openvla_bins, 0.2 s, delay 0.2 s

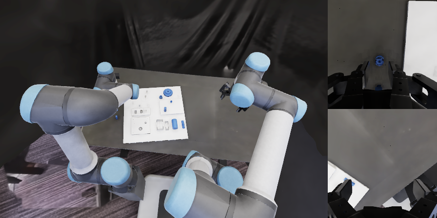R 315 -24 904, -3 48 87, 67 66 -34, 85. L -303 -67 1214, -2 49 87, 100 -7 6, 28. Camera 1080, 1 -48 -87

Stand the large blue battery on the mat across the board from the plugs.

128 128 128 128 128 128 255 128 128 128 128 128 128 85
